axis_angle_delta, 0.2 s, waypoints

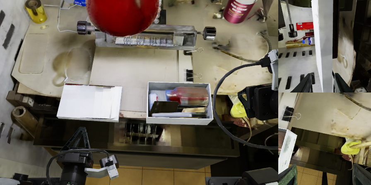R 210 -276 231, 55 10 -83, 18 -98 0, 66. L 136 137 135, 98 -6 -21, -21 3 -98, 27. Camera 3 1 705, 40 -1 -91, -1 -100 1

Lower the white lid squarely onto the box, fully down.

right position: 0.0 0.0 0.0; gripper: 6.7
left position: 1.0 -0.2 -0.4; rotation: -0.34 0.69 -0.64 0.2; gripper: 4.4
